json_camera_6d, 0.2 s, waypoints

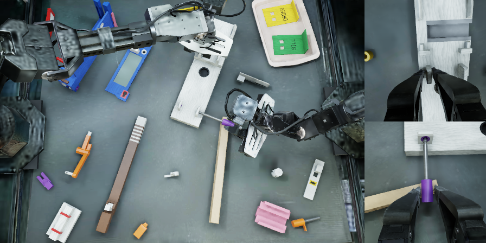R 122 6 864, -63 -7 77, 37 -90 22, 15. L 50 -188 892, 10 -1 99, 93 34 -9, 8. Camera 874, -1 -24 -97
{"right": {"position": [0.122, 0.006, 0.864], "rotation": [-0.682, -0.429, -0.593, 0.372, -0.901, 0.224], "gripper": 0.015}, "left": {"position": [0.050, -0.188, 0.892], "rotation": [0.342, -0.939, -0.040, 0.934, 0.345, -0.094], "gripper": 0.008}}

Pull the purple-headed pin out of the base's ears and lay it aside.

{"right": {"position": [0.129, 0.008, 0.862], "rotation": [-0.683, -0.431, -0.590, 0.376, -0.899, 0.222], "gripper": 0.000}, "left": {"position": [0.051, -0.188, 0.892], "rotation": [0.343, -0.939, -0.032, 0.933, 0.345, -0.099], "gripper": 0.000}}
